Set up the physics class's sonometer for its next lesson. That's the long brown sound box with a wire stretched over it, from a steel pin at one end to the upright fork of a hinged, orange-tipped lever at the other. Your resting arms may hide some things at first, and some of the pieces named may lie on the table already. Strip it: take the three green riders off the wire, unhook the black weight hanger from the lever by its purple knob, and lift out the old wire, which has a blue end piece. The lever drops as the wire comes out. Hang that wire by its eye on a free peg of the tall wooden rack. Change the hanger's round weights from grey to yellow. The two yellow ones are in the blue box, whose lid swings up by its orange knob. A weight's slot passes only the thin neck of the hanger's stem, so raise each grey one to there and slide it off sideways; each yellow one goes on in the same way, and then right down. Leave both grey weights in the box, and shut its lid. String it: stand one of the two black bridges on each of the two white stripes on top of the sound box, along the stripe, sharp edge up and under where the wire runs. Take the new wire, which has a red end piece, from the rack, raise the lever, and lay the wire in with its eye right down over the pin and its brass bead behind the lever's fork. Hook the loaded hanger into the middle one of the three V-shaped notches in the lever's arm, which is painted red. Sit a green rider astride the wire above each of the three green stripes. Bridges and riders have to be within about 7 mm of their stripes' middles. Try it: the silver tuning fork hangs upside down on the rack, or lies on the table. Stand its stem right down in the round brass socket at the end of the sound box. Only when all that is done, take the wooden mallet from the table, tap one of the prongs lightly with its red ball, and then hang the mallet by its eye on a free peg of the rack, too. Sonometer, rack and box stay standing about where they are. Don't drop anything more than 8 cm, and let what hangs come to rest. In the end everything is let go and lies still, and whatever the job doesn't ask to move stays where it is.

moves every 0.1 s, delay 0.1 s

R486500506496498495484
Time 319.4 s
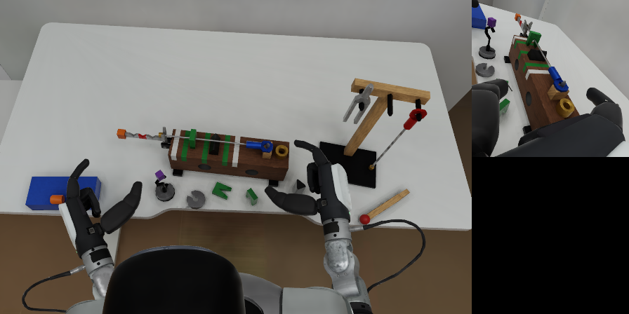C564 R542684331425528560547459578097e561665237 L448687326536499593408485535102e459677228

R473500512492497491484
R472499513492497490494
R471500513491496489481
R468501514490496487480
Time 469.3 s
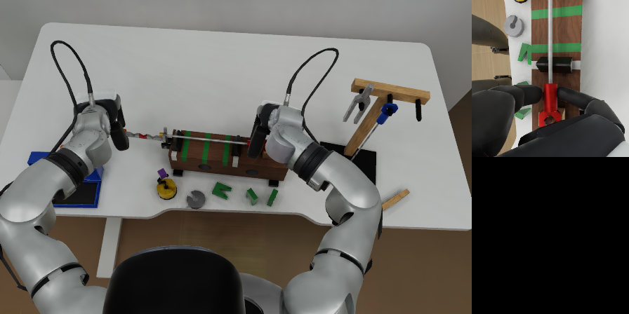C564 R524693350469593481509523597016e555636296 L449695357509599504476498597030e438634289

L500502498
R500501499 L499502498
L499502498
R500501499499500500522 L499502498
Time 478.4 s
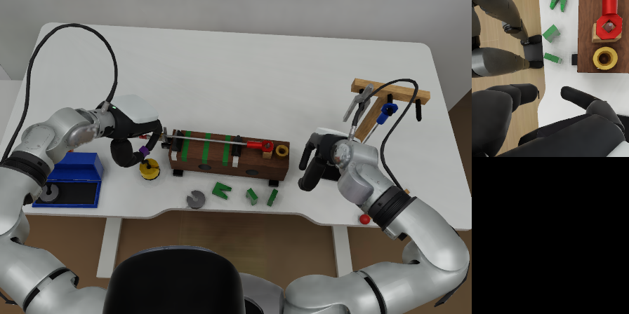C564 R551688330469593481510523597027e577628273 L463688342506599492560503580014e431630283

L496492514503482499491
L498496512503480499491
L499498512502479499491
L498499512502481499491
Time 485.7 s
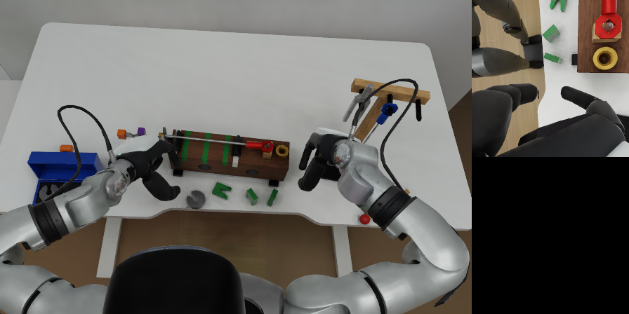C564 R551688330469593481510523597028e577628273 L483698329552586500496502600049e426641275

L508518494502501497500
L506517495502500497500e501517494
L507519493501500497500e502518494
L506514495
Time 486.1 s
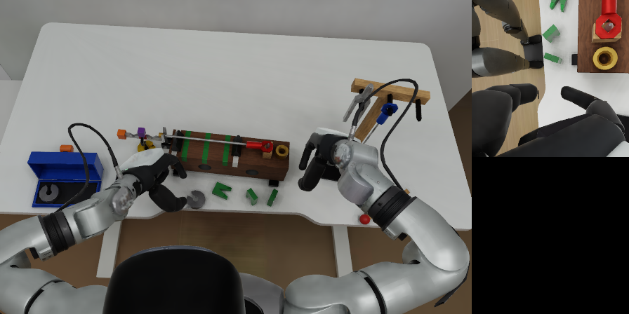C564 R551688330469593481510523597028e577628273 L485706326555584499496504600049e427647273

L506507500503501498500
L504508497
L505509495501501498500
L505509494
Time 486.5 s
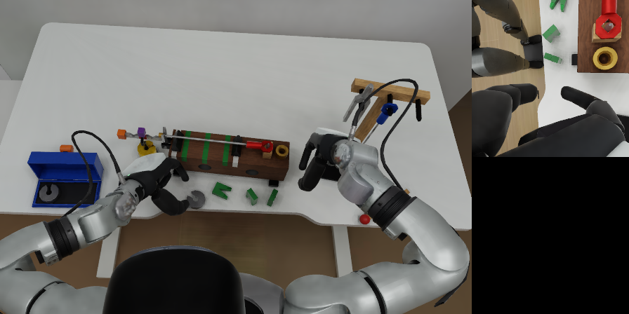C564 R551688330469593481510523597028e577628273 L485709327556583502495501600049e428650272

L505509494500501498500
L505509494
L504506495
L503503495
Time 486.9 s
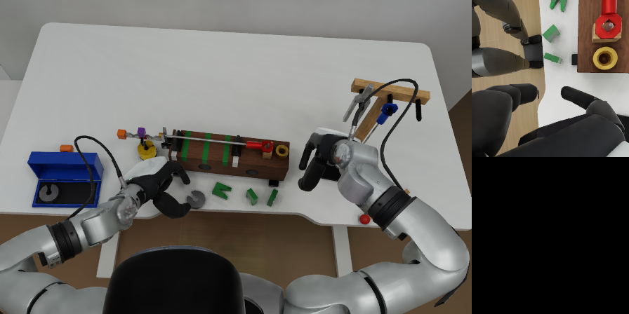C564 R551688330469593481510523597028e577628273 L486711326557582502495501600049e428651272

L503502495
L503502495
L503502495
L503502495
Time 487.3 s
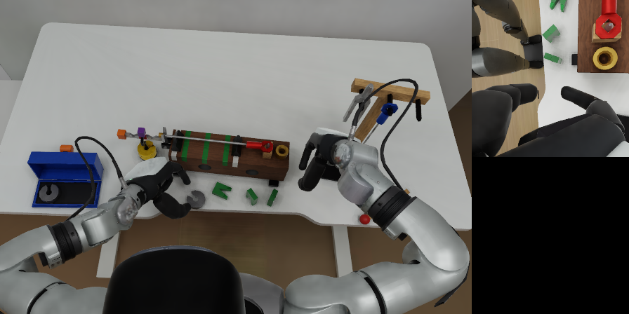C564 R551688330469593481510523597028e577628273 L486711326557582502495501600049e428651272

L503500496
L503500497
L502500498
hold
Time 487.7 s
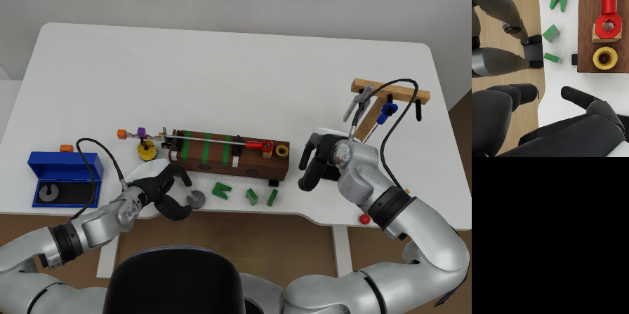C564 R551688330469593481510523597028e577628273 L487711325558582502496501600049e428652272

hold
hold
L504505500
L508508500500500499500
L508510500
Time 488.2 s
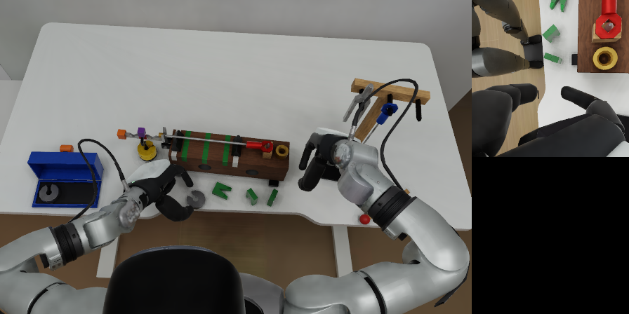C564 R551688330469593481510523597028e577628273 L489712325558581501497501600050e429653272

L501507501
L502506501
L503506501
L505507501
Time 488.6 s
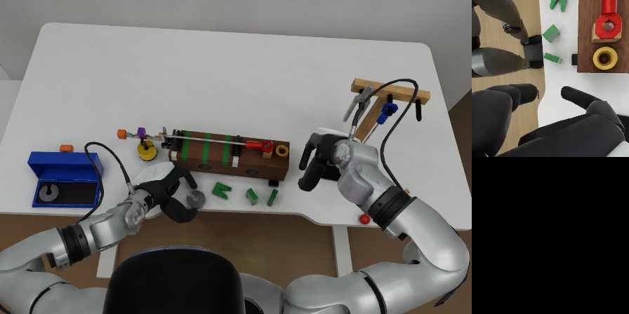C564 R551688330469593481510523597028e577628273 L490715325558581501496501600050e430655273

L504507501
L503507500500499500496
L500507501
L498505501
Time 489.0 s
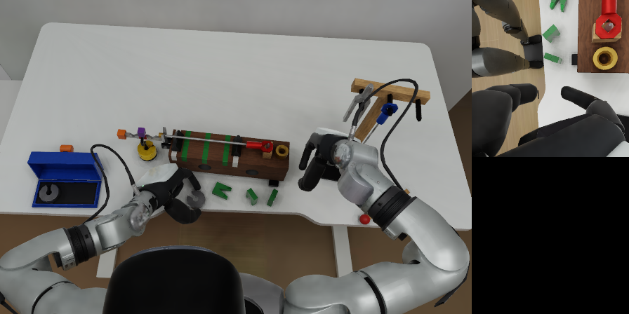C564 R551688330469593481510523597028e577628273 L492717325559581502496501600050e431656273

L499503500
hold
hold
hold
L500501500500501500485
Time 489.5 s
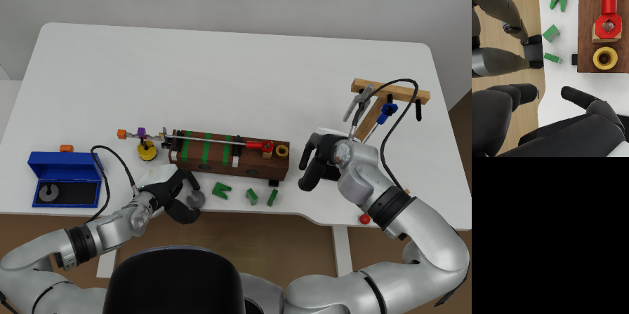C564 R551688330469593481510523597028e577628273 L491717325558581502495501600050e432657273

L500501500500500500485
L500501499500500500495
L500500499499500500495
L500500499499500500495
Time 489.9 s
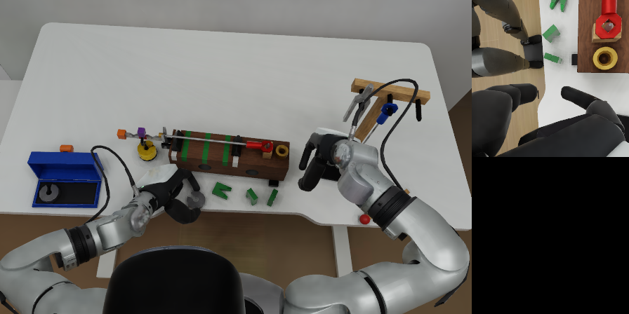C564 R551688330469593481510523597028e577628273 L492717325559581502495500600045e431656273

L500501499499500500505
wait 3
L498492499
L496485499
L482484497501495500500
L472485498502491499500
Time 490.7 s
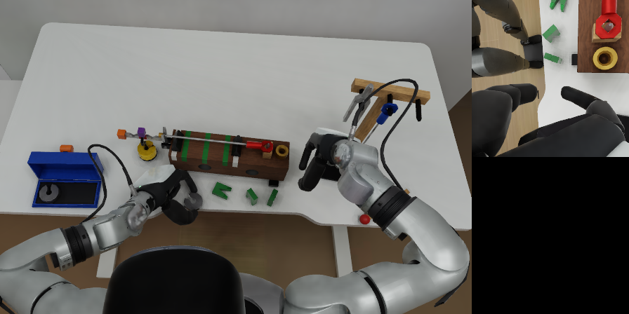C564 R551688330469593481510523597028e577628273 L489716324558582501495503600044e430655272

L470487497503490498500
L466490499503489498500
L469491497503490497500
L466492497503490498500
